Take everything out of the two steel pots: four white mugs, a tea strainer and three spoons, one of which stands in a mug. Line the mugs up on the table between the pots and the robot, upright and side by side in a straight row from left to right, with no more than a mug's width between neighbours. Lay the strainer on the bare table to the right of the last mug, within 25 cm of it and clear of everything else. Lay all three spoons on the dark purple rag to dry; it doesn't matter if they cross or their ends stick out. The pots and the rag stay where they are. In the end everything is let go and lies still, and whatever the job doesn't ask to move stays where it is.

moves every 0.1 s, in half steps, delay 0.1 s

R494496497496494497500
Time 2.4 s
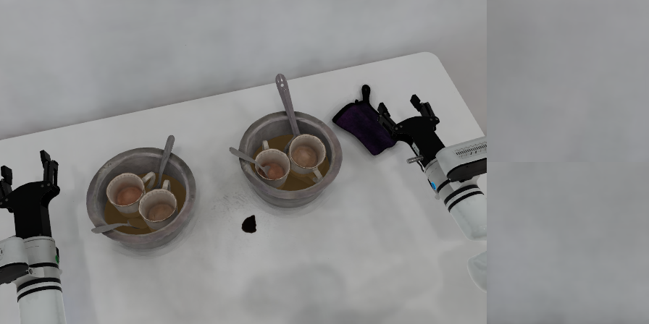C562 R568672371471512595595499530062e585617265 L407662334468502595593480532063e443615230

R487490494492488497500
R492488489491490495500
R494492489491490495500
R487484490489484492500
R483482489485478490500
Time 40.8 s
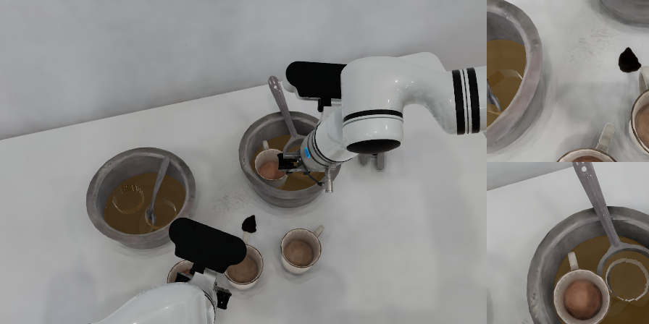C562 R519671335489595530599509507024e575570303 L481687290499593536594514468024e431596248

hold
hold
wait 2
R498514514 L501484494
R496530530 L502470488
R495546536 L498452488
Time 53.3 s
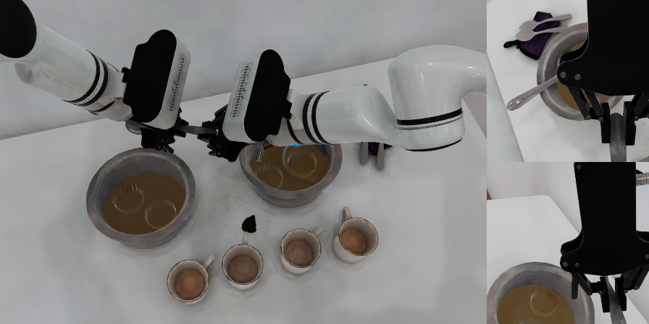C562 R481640335432566533520474594014e585562303 L473643337536589527480536409010e431564263

hold
hold
L502500498500500500515
L502500498500500500515
L500500500500500498512
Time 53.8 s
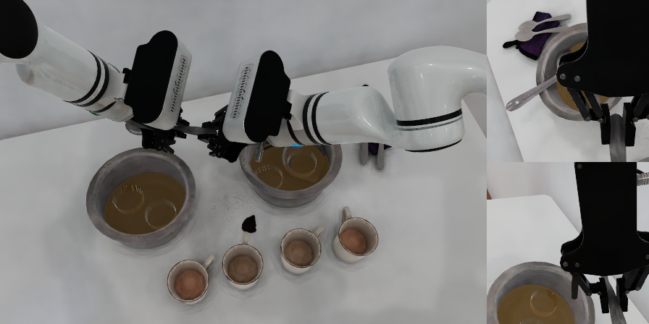C562 R481641335433566532520474594014e585562303 L474643337536589527480536409016e431564263

L493500503
L496502501
hold
hold
R525498510499512504490 L493484495
R550498518497524508490 L485468490
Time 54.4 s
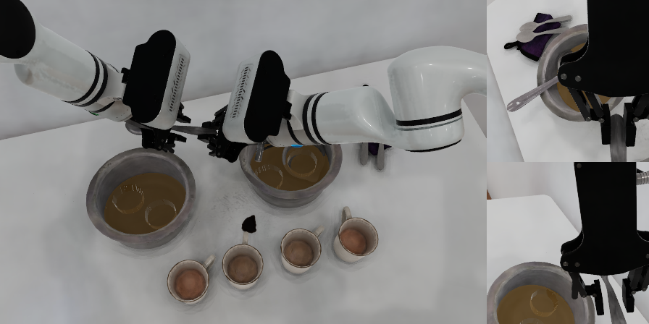C562 R482640335432566534522474594014e587564302 L474643337537589527480536409023e430564263

R593510528495540509490 L472446484
R621514544497554510490 L463434476
R628526537494556511490 L466430483
R625534529492556515490 L470440485
R623548531492554515490 L477456489
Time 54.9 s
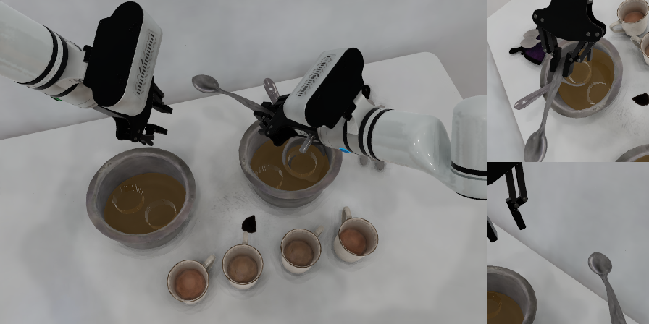C562 R506641345444560558561482577014e603580292 L468629332537589527480536409024e424557259

R617560530494552513490 L483466493
R607574526494550513490 L492480497
R601584525494548513490 L498492500
R592596522494544513490
R582600518494540511490
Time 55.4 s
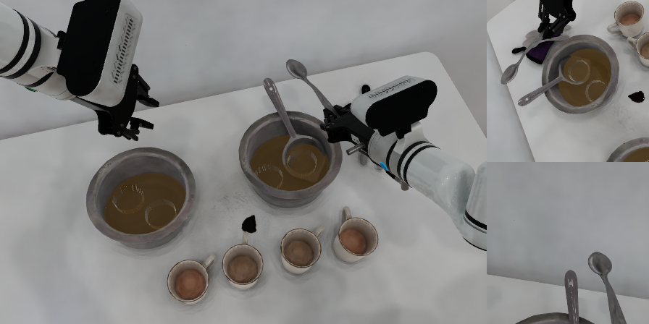C562 R535657354468556576590494542013e610600274 L465624331537589527480536409024e422554257

R579606516494538511490
R576604519494538511490
R561606513495530509490
R543602508497522508490
R518584501497510504490
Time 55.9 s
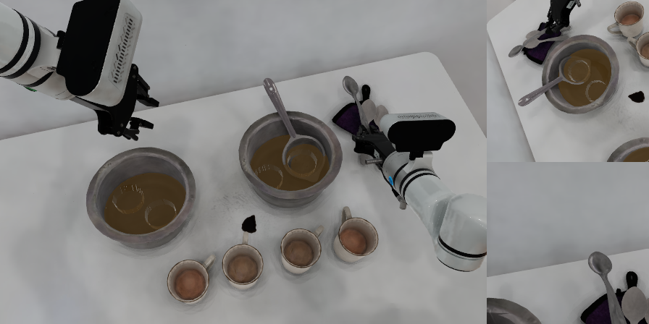C562 R555682361489556582599505510013e601613261 L465624331537589527480536409024e422554257

R499568494e463514503
R488540496e476506509
R492520501
R492508499500498500514
R495502495498500500507
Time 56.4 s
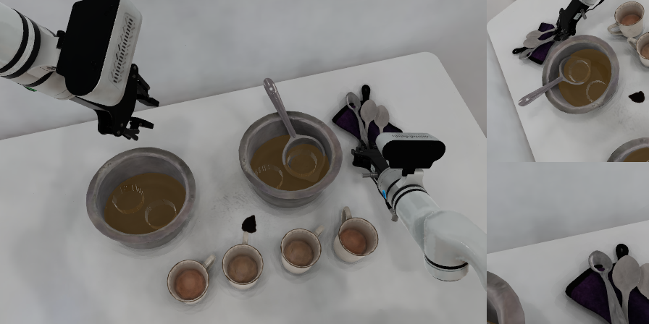C562 R557694361491557582600505507014e594617260 L465623331537589527480536409024e422554257

R494500497500500500505
R496498501
hold
hold
hold
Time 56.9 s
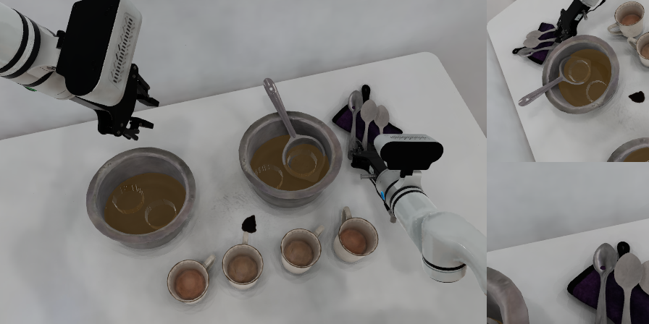C562 R556694360491557581600505507021e594617260 L465623331537589527480536409024e422554257

hold
R500484486
R502470472
R502448470
R502432474500500500500
R489408492500496498510
R483396504501494496510e542464541
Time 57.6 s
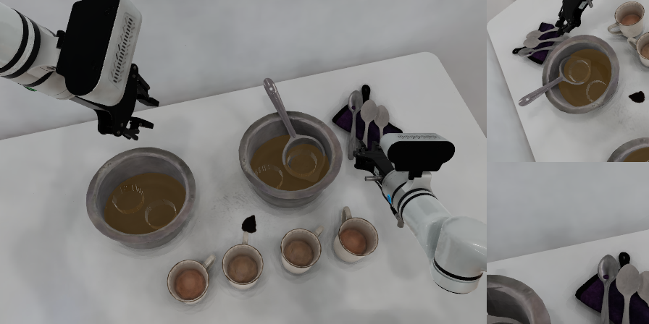C562 R555684355490557581600505508021e601615256 L465623331537589527480536409024e422554257

R455394518503488494512
R438402523503482490507
R409432529504478488505
R394460535506474485500
R384488533504472484500
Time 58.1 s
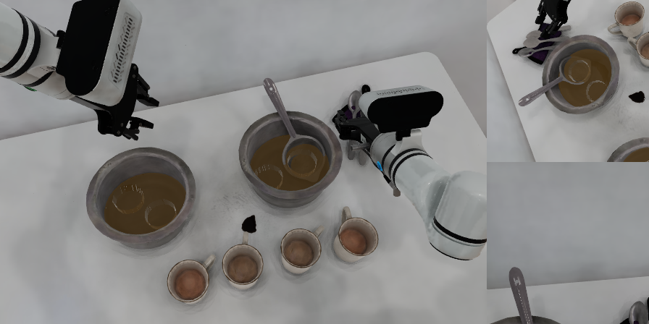C562 R543662358485558580598497520037e603608270 L465623331537589527480536409024e422554257

R384502531504474486500
R403518524502478488500
R421530516501482490500
R452530511501488494500
R465524505501492496500
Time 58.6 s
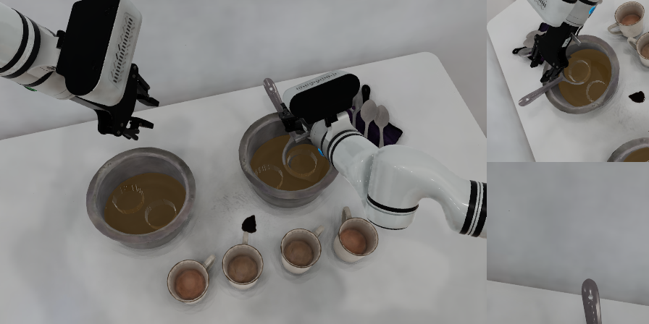C562 R518665365476559577590485540037e587605283 L465623331537589527480536409024e422554257

R485514504
R490504499
hold
hold
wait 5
R495514518
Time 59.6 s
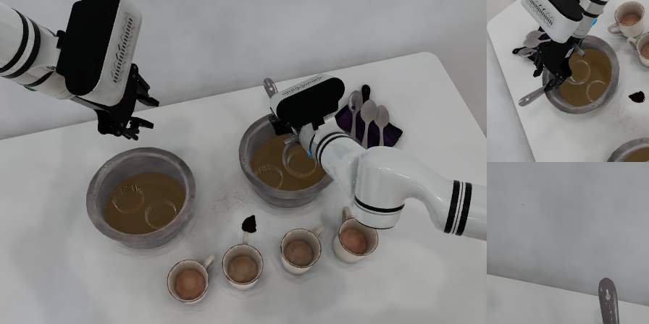C562 R515668366475559577589483542037e583605283 L465623331537589527480536409024e422554257

R489528535
R484530542
R482528540
R485522530
R487516520
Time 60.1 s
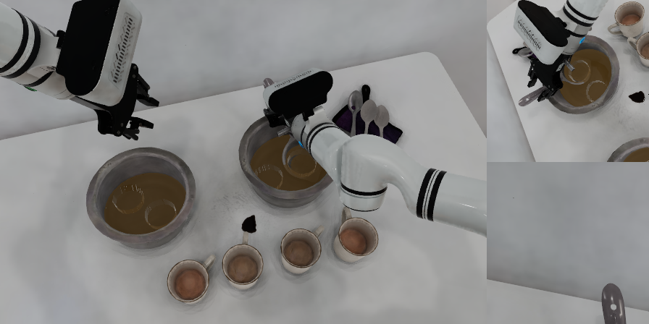C562 R513675374475559577589483542037e576605285 L465623331537589527480536409024e422554257

R490506511500500500463
R493500503500500498463
R496500501500500500477
R500500500500500500482
R499484496500500500482e512486514
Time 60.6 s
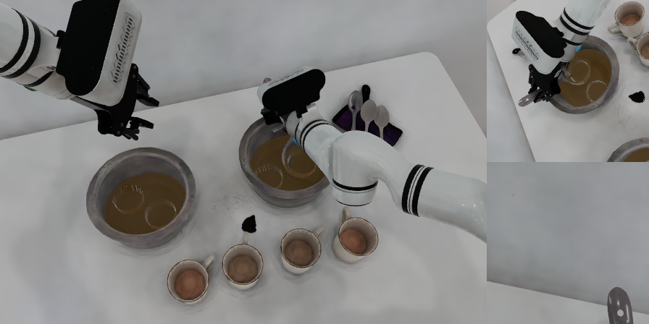C562 R511676376475559577589482542019e572604286 L465623331537589527480536409024e422554257

R497468493500500500482e521480519
R496434499
R497416495
R498410498
R501412504
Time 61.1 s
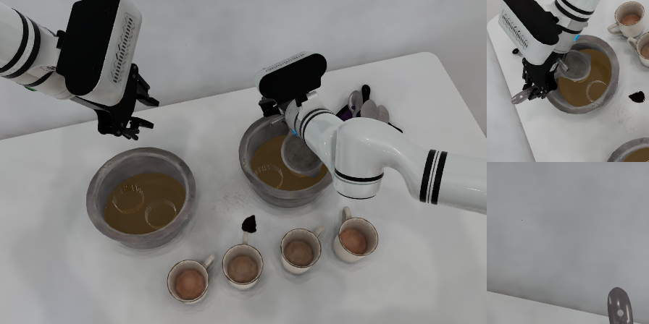C562 R510666374475559577589482542019e576600289 L465623331537589527480536409024e422554257

R503432507
R501448506
R502474502
R501488504
hold
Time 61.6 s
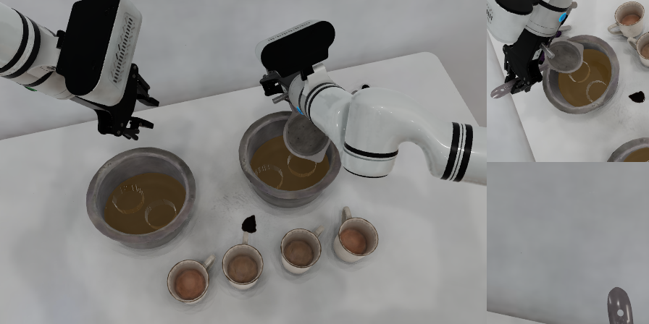C562 R510651374475559577589482542019e581593294 L465623331537589527480536409024e422554257

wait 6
R522498487493504503490
R546498475487510504490
R585502462479516505490
R602504451475520506490
R619510449473522506490
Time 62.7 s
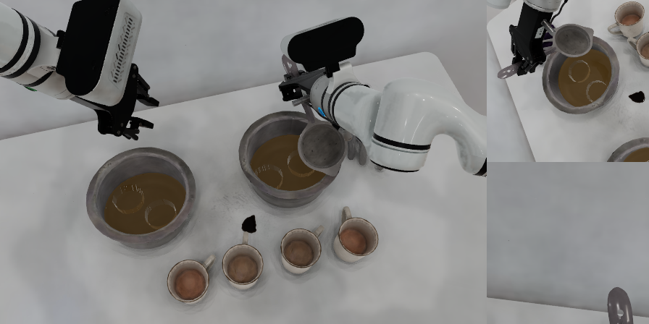C562 R520651367478567571593491537019e589592293 L465623331537589527480536409024e422554257

R621518445471524508490
R623530446471524508490
R620538443471522506490
R617554445471522506490
R611562448473522506490
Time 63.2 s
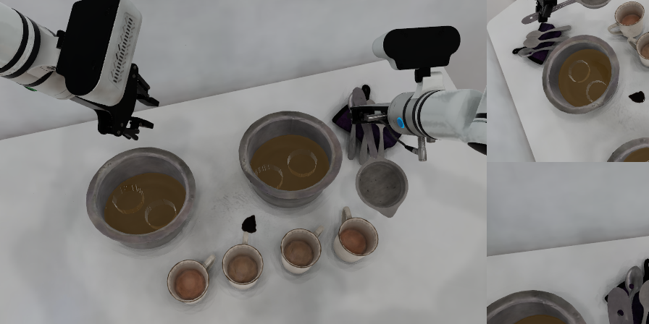C562 R548657353484582555598506519019e609588286 L465623331537589527480536409024e422554257

R605576449473520506490e555490456
R598584452475520506490e545492458
R598588454477520505490
R594590453477520505490
R579592459479518505490
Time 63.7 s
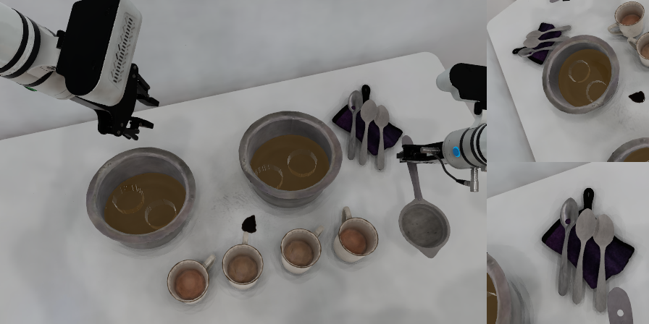C562 R571676341486591538599515501019e620587275 L465623331537589527480536409024e422554257

R564594467483514504490
R529578480490508502490
R508564489496504501490
R494540497
R497526493
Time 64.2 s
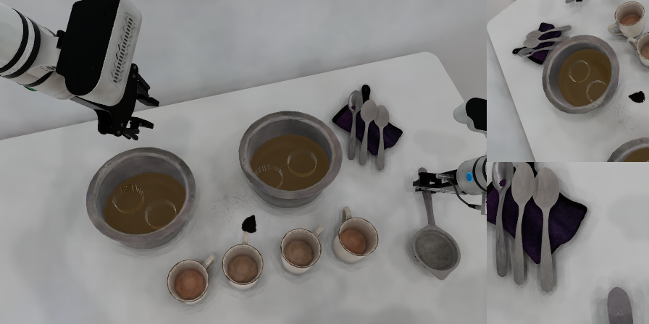C562 R582695336487594530598516492019e620592271 L465623331537589527480536409024e422554257

R499512496500500500514
R499506496500500500514
R501504496498500500512
R499504496
R501502496
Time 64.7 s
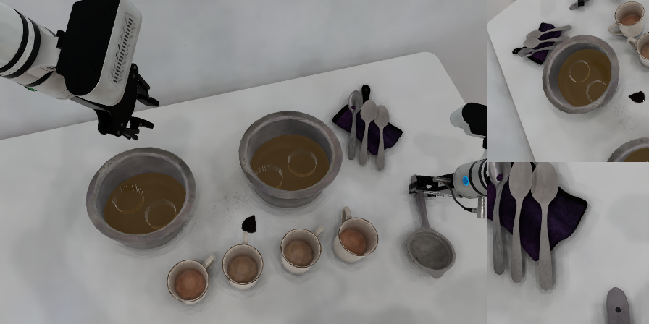C562 R581697336486594531598517492032e619593271 L465623331537589527480536409024e422554257

R501504494
R501502496
R501502496
hold
hold
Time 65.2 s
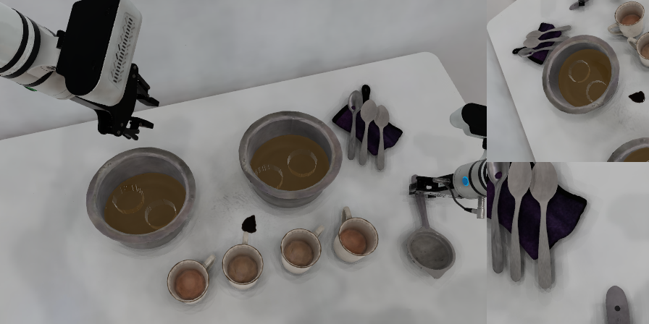C562 R582697335487594530598516492032e619593271 L465623331537589527480536409024e422554257

R501478494
R504456488
R513430492
R516416488
R514408490
R514408490
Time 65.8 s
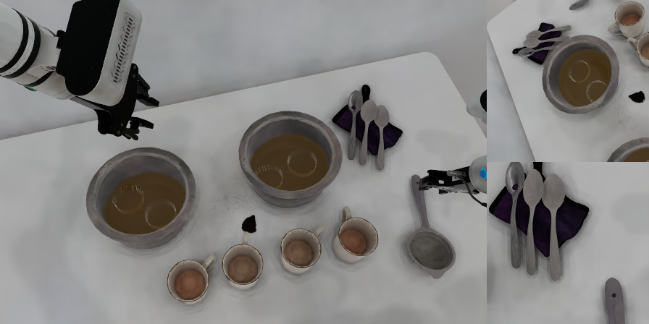C562 R582682332486594529598517492032e625585269 L465623331537589527480536409024e422554257

R513430494
R510450498
R506474499
R504490503
hold
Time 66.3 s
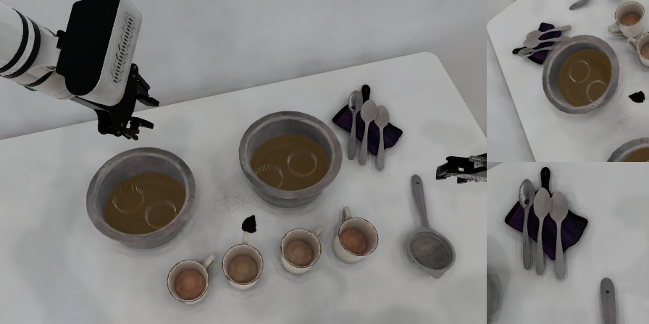C562 R583669330486595530598516492032e629576269 L465623331537589527480536409024e422554257

hold
hold
hold
hold
hold
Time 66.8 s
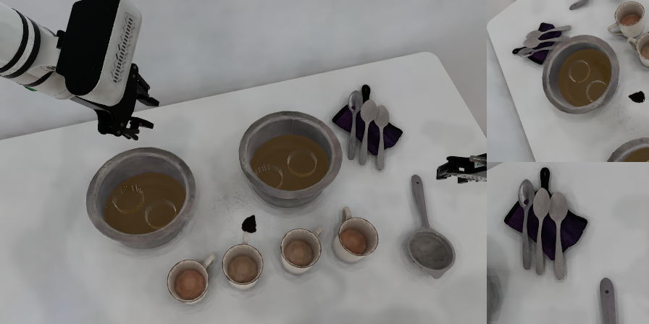C562 R583669331487595530598516492032e629576269 L465623331537589527480536409024e422554257

hold
hold
hold
hold
hold
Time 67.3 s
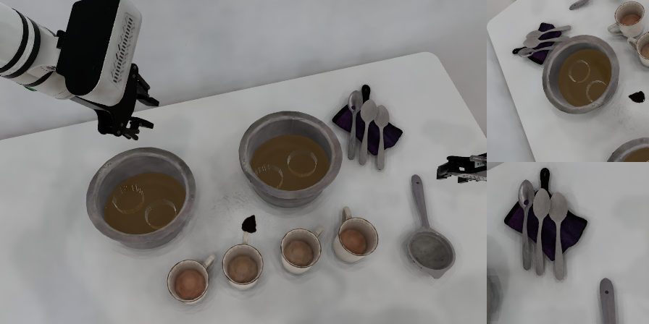C562 R583669331487595530598516492032e629576269 L465623331537589527480536409024e422554257

hold
hold
hold
hold
hold
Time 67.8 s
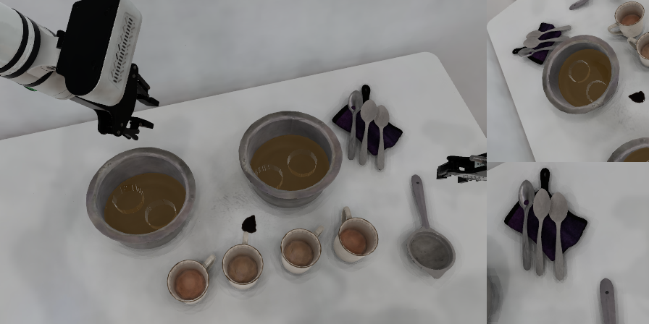C562 R583669331487595530598516492032e629576269 L465623331537589527480536409024e422554257

done
